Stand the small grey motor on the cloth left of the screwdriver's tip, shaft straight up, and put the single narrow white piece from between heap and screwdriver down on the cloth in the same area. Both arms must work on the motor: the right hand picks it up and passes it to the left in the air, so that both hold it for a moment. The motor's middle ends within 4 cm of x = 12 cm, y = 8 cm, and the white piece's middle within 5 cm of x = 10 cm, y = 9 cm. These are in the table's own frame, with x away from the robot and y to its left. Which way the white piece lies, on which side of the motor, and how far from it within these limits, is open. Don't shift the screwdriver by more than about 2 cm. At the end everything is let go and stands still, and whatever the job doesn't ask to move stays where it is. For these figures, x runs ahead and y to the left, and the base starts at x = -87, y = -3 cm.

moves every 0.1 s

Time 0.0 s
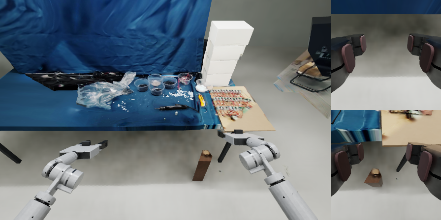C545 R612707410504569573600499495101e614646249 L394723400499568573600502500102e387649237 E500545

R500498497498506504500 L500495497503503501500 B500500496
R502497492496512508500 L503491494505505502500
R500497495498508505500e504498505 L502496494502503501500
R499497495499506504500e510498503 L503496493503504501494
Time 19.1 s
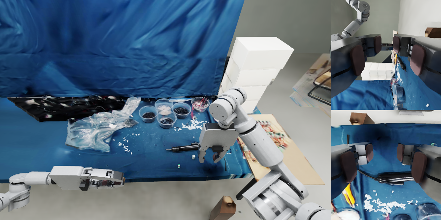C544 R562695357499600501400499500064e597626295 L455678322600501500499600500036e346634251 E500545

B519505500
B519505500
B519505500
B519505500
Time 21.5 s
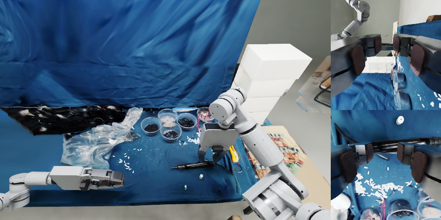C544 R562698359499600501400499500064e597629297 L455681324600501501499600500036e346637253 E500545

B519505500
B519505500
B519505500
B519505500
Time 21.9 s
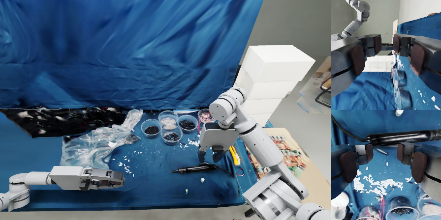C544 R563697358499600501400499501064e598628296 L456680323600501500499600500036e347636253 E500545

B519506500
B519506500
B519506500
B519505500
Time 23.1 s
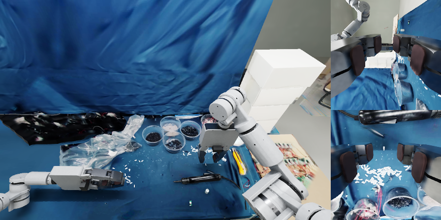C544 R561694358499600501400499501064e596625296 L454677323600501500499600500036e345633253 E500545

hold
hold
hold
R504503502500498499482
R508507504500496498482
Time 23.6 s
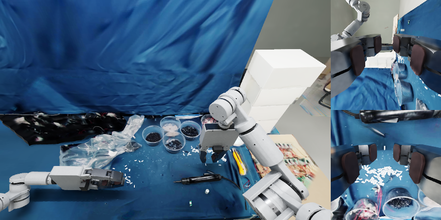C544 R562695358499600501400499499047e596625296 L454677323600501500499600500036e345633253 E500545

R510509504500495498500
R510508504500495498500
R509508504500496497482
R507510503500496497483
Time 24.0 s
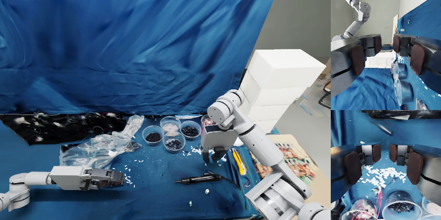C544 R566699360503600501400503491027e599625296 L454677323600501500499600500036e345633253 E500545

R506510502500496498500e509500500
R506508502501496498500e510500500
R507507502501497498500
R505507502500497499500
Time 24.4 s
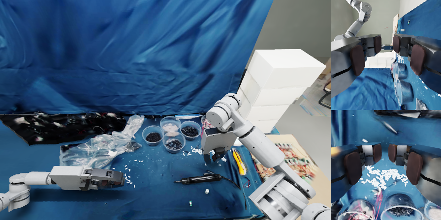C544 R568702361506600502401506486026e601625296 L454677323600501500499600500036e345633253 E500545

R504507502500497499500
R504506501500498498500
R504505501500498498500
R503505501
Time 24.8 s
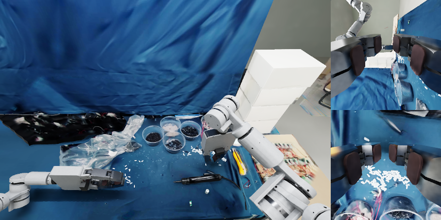C544 R570705361508600502402508482027e602625295 L454677323600501500499600500036e345633253 E500545

R502503500500499500500
R501503500500498499500
R501504500
R501504500500499500500
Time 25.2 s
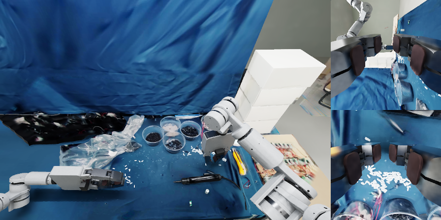C544 R570706362509600502402509481028e602626295 L454677323600501500499600500036e345633253 E500545

R500503500500498500500
R501503500
R501503500
R501503500500499499500
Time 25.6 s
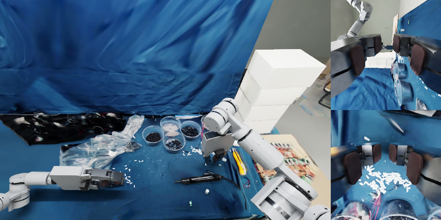C544 R571707362509600503403509479027e603626295 L454677323600501500499600500036e345633253 E500545

R500503500
R500502500
R500502500500499499500
R500503500
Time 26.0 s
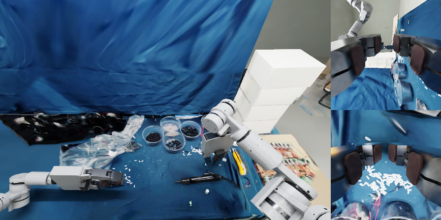C544 R571708362510599503403511478025e602626295 L454677323600501500499600500036e345633253 E500545

R501502500
R501502500500499500500
R500503500
R500503500500499499500
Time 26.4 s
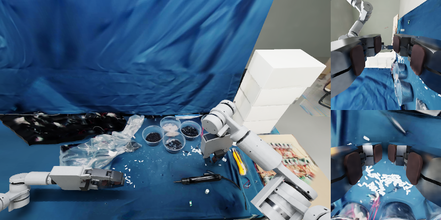C544 R571710362511599503403511477024e602626294 L454677323600501500499600500036e345633253 E500545

R501502500
hold
hold
hold
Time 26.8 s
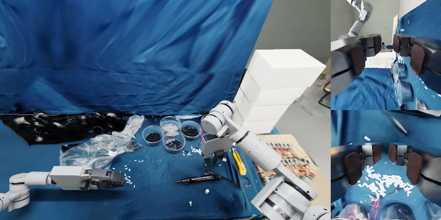C544 R571710362511599503404512476026e602626294 L454677323600501500499600500036e345633253 E500545

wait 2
R500501500
hold
R500501500
R499501500
R499501500
R500502499
hold
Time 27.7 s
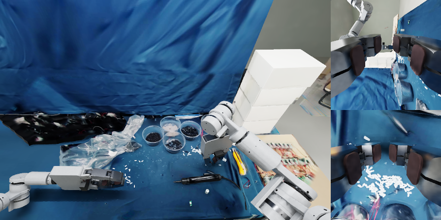C544 R571711362511599503404512476028e602626294 L454677323600501500499600500036e345633253 E500545

R500501500
hold
R500501500
hold
R500501500
R500502500
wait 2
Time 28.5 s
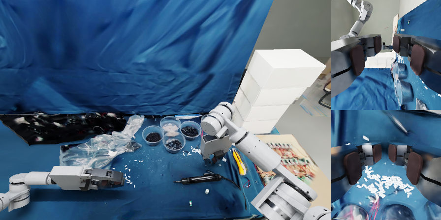C544 R571712362511599503404512476025e602627294 L454677323600501500499600500036e345633253 E500545

R500501500
R500502499
hold
hold
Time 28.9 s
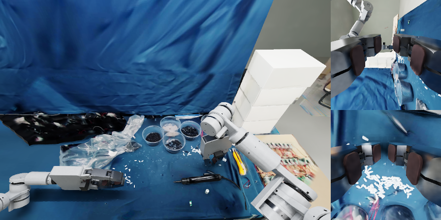C544 R571712362511599503404512476026e602627294 L454677323600501500499600500036e345633253 E500545

hold
R500499500
R500498500
hold
R498499500
R495499499500499500500
R492500498
R489500497
R487500497
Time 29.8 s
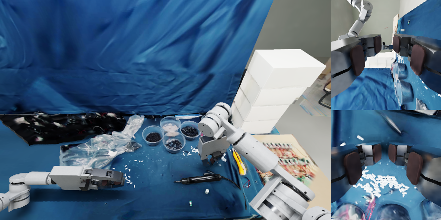C544 R568712361511599503404511475026e600627294 L454677323600501500499600500036e345633253 E500545

R486500497
R491500498
R491500497
R488500496
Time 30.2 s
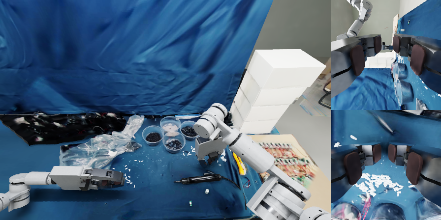C544 R564711360512599503404512475026e597627294 L454677323600501500499600500036e345633253 E500545

R486500497
R492500498
R492500498
R488500497e499497503
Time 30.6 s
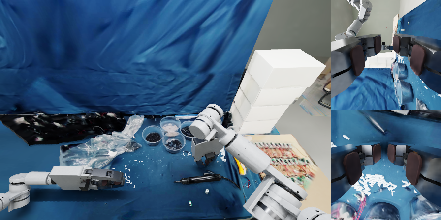C544 R559711359511599503404512476025e594626294 L454677323600501500499600500036e345633253 E500545

R486500496e498496504
R493500498
R493500498
R488500497
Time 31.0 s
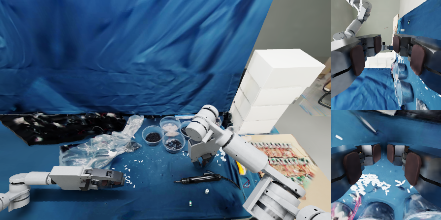C544 R555711358512599503404512475025e593625295 L454677323600501500499600500036e345633253 E500545

R486500497
R492500498
R492500498e502496505
R488500497e500495505
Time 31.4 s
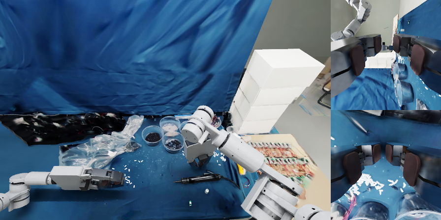C544 R550711356511599503404512476025e591624296 L454677323600501500499600500036e345633253 E500545

R488499497
R492500498
R491500498
R488500497
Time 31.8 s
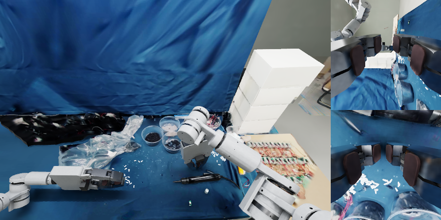C544 R546711355512599503404512476025e589623297 L454677323600501500499600500036e345633253 E500545

R486500496e498495505
R492500497e503494506
R493500499
R489500498
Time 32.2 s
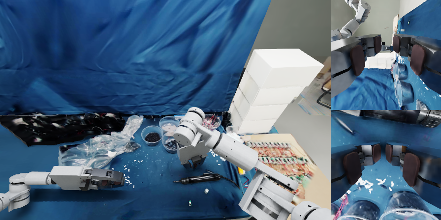C544 R542711354512599503404512475025e588622298 L454677323600501500499600500036e345633253 E500545

R487499497
R492499498
R491500497e501494506
R488500496e499493507
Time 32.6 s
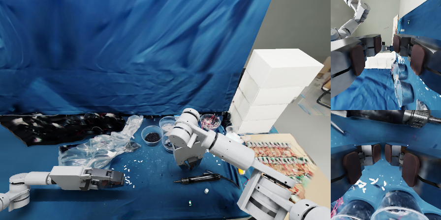C544 R536711353511599503404512475025e585620299 L454677323600501500499600500036e345633253 E500545

R489500498
R493500499
R491500498
R488500497e497493505
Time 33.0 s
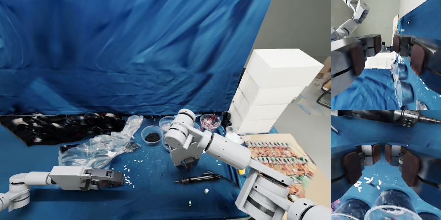C544 R533711352512599503404512475025e583619300 L454677323600501500499600500036e345633253 E500545

R486500496e497492506
R494500499
R493499499
R488500497
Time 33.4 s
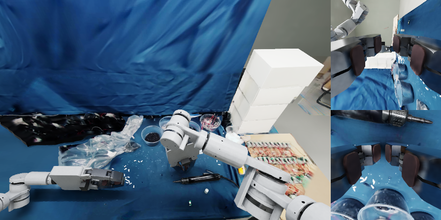C544 R528711351512599503404512475025e581616301 L454677323600501500499600500036e345633253 E500545

R486500496
R492500497e500492506
R491500497e501491508
R490499499
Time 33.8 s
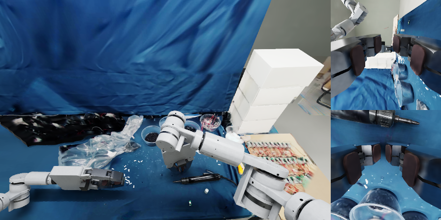C544 R523711349512599503404512475026e579613303 L454677323600501500499600500036e345633253 E500545

R488499498
R492500498
R492500498
R488500497e494492504
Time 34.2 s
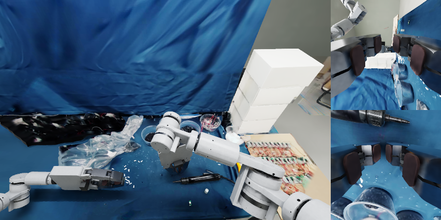C544 R520711349512599503404512475026e576612303 L454677323600501500499600500036e345633253 E500545

R486500496e493491504
R493499499
R492499498
R488500497
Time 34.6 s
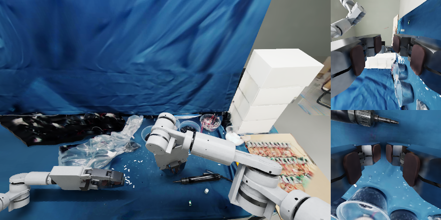C544 R515712347512599503404512475026e572609303 L454677323600501500499600500036e345633253 E500545

R486500496
R492500498
R492500498e497493504
R490500497e495491504
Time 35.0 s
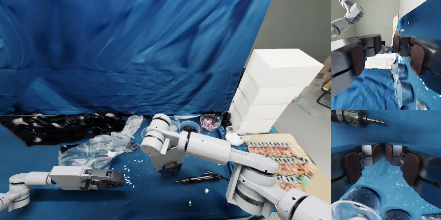C544 R510712346511599503404512475026e569607303 L454677323600501500499600500036e345633253 E500545

R491499499
R491499498
R494500498
R495500499
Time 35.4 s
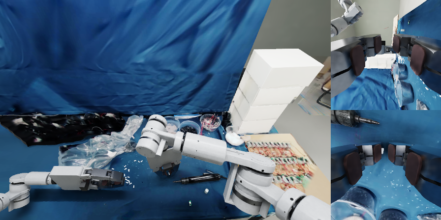C544 R507712345512599503404512475026e566606303 L454677323600501500499600500036e345633253 E500545

R494499499
R493499498
R493500498e497493503
R494500499e498493504
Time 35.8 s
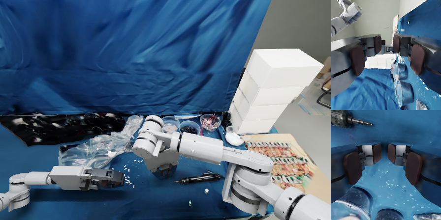C544 R504712344511599502404511475025e564604303 L454677323600501500499600500036e345633253 E500545

R496499501
R496499500
hold
R499500501
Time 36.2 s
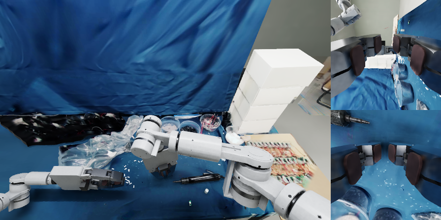C544 R503712344511599503404512475027e563601305 L454677323600501500499600500036e345633253 E500545

R497500499
R497499500
R498499500
R498500500
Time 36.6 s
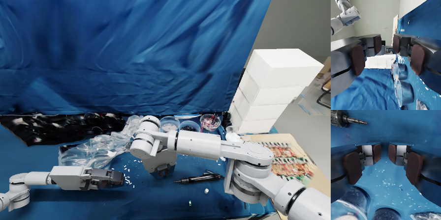C544 R502712343512599503404512475027e562598306 L454677323600501500499600500036e345633253 E500545

R497500500
R498499501
R498499501
R498500500
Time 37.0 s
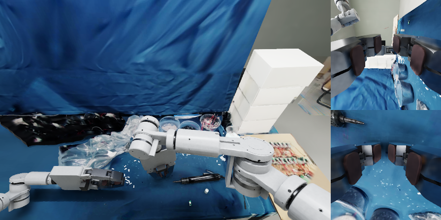C544 R500712343511599502404512475026e562595308 L454677323600501500499600500036e345633253 E500545

Re500501500
R499499500e500501500
R498500500
R498500500
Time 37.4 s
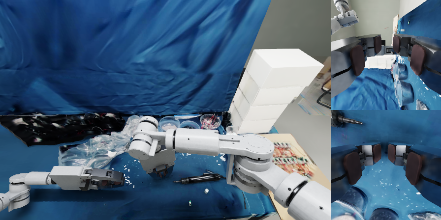C544 R500712343511599502404512475026e561593308 L454677323600501500499600500036e345633253 E500545

R499499501
R498499501
Re500498501
Re500502499
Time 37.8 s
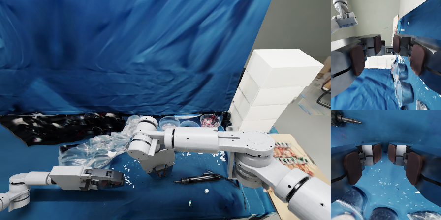C544 R499712343511599503404512475026e561589310 L454677323600501500499600500036e345633253 E500545

hold
hold
Re501506498
Re501508497
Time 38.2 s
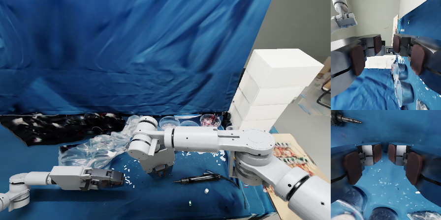C544 R499712343511599503404512475026e561588310 L454677323600501500499600500036e345633253 E500545

Re501509497
Re501509497
R503489499
R506478498
R517472496500502501500e531508511
R528470492500504502500e545518511
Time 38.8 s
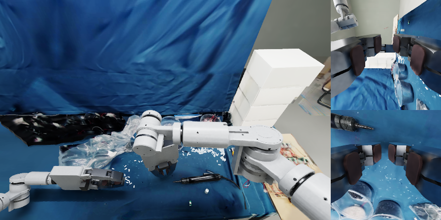C544 R504702341511599503403512477026e568589313 L454677323600501500499600500036e345633253 E500545

R522482491499503502506
R514493494499502502506
R512496496e516520496
R513496496500501501500e512525492
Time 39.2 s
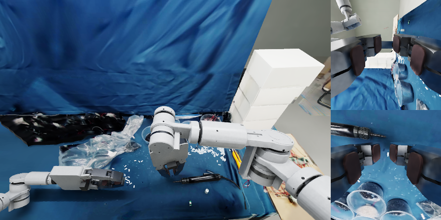C544 R511698340510599503403510480031e578594315 L454677323600501500499600500036e345633253 E500545

R510497492499502501500
R511496493500502501500
R509496496e510515494
R511498497500501501508e508518492
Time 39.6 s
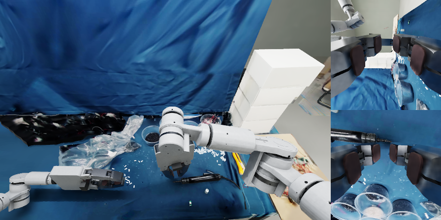C544 R516696337508600503402508482034e584601313 L454677323600501500499600500036e345633253 E500545

R511499493499502501508
R512499493499502501500
R512499495
R513499495500502501500e510515492
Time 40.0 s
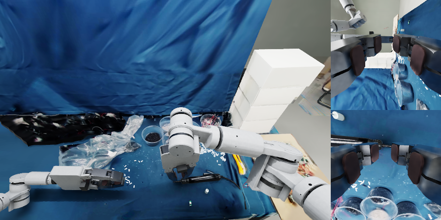C544 R521695334507600502402507484037e589604312 L454677323600501500499600500036e345633253 E500545

R513498495e509518490
R509499494
R510500496500502501509
R513500495500502501508
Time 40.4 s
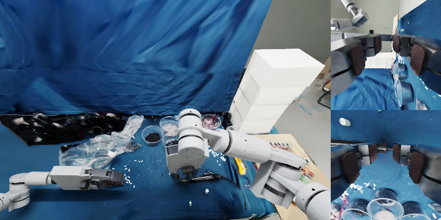C544 R526695332506600502401506487043e593610308 L454677323600501500499600500036e345633253 E500545

R514500495499502501500
R513500495e509512491
R513500495500502500500e507514490
R511501493
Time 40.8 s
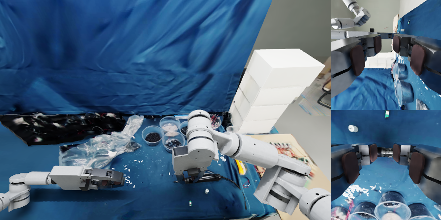C544 R532694330505600501401505489044e598614306 L454677323600501500499600500036e345633253 E500545

R510500495500501501500
R511500496500501501509
R513501496500502501508
R513501495e509512489
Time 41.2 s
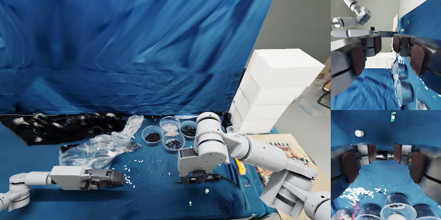C544 R537695328504600501400504492049e603616304 L454677323600501500499600500036e345633253 E500545

R513501495500502501500e508513488
R512502494
R513502495499502501500
R511501495
